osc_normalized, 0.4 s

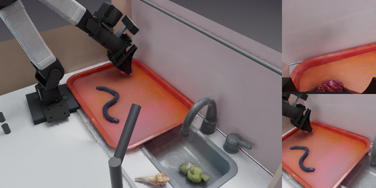R 284 35 29, 67 -10 -73, -14 -99 0, 46. Camera -44 -704 557, 36 69 -63, 88 -47 0

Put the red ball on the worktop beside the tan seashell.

[0.060, -0.029, 0.284, 0.029, -0.113, -0.069, -0.03]
